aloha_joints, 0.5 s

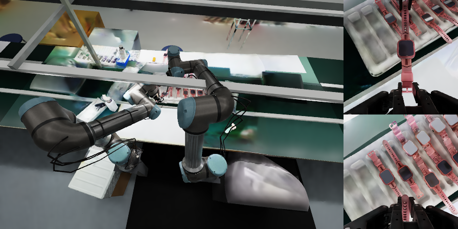R joints 107 -65 85 -113 -93 -134, 600 22 165, 7 -4 -100, -49 -87 0, 17. L joints 51 -101 129 -131 -88 -190, 418 125 166, 20 -11 -97, -49 -87 0, 24. Camera -159 -21 1058, 47 3 -88, 10 -99 2
[0.887, -1.765, 2.254, -2.284, -1.533, -3.308, 0.28, 1.862, -1.142, 1.488, -1.974, -1.628, -2.337, 0.20]

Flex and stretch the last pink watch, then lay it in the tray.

[0.885, -1.712, 2.271, -2.404, -1.485, -3.418, 0.00, 1.877, -1.053, 1.386, -1.985, -1.641, -2.441, 0.00]
